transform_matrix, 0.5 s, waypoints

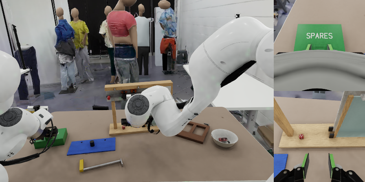R 495 -7 101, 74 6 -67, 7 -100 -1, 46. L 476 435 60, 68 12 -72, 18 -98 0, 45. Camera -268 -27 581, 93 1 -37, -1 -100 -4
right matrix: 0.665 0.071 0.743 0.495 0.043 -0.997 0.057 -0.007 0.745 -0.006 -0.667 0.101; gripper: 0.046
left matrix: 0.708 0.177 0.684 0.476 0.125 -0.984 0.124 0.435 0.695 -0.002 -0.719 0.060; gripper: 0.045

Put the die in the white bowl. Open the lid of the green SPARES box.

right matrix: 0.525 0.088 0.846 0.516 0.040 -0.996 0.079 0.057 0.850 -0.008 -0.527 0.075; gripper: 0.047
left matrix: 0.708 0.177 0.684 0.476 0.127 -0.984 0.123 0.435 0.695 -0.001 -0.719 0.060; gripper: 0.044
